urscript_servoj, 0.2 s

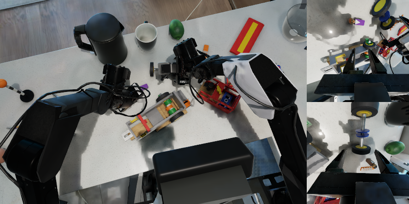R joints 26 136 -95 3 -7 -62, 491 -101 55, 44 19 -88, 90 -16 41, 78. L joints -30 121 -75 5 -9 -52, 388 65 103, 21 -46 -87, 34 -80 50, 34. Camera 169 52 816, 26 -5 -96, -18 -98 0
servoj([0.4495, 2.3738, -1.6532, 0.0579, -0.1147, -1.0811]) # right
rq_move(58) # right
servoj([-0.5231, 2.1102, -1.3009, 0.0804, -0.1559, -0.9057]) # left
rq_move(169) # left

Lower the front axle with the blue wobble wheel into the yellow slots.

servoj([0.4437, 2.4066, -1.6933, 0.0646, -0.1158, -1.0834]) # right
rq_move(167) # left
